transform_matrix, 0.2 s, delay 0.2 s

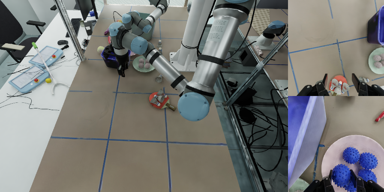R 535 -100 65, 0 -1 -100, 12 -99 1, 53. L 501 444 297, -2 -7 -100, -22 -97 7, 70. Camera 369 1119 988, 0 -58 -82, -100 -2 1
right matrix: 0.993 0.117 0.004 0.535 0.117 -0.993 -0.006 -0.100 0.003 0.007 -1.000 0.065; gripper: 0.053
left matrix: 0.976 -0.217 -0.017 0.501 -0.217 -0.974 -0.071 0.444 -0.001 0.073 -0.997 0.297; gripper: 0.070

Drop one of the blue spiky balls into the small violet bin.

right matrix: 0.993 0.120 0.006 0.558 0.120 -0.993 -0.005 -0.067 0.005 0.006 -1.000 0.175; gripper: 0.012
left matrix: 0.976 -0.216 -0.016 0.501 -0.216 -0.974 -0.071 0.444 0.000 0.073 -0.997 0.297
